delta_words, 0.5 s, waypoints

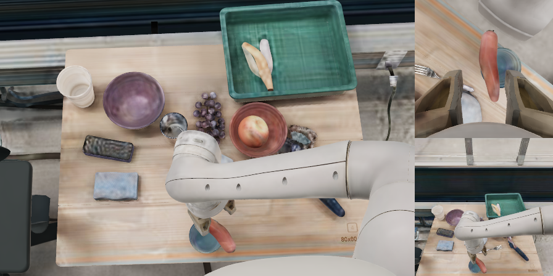R 20 1183 198, 15 97 -20, -78 -1 -62, 62. Camera 1322, 0 95 31, 100 0 0

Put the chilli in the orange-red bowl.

R left 12 up 3 near 7 ccw 5 open 1
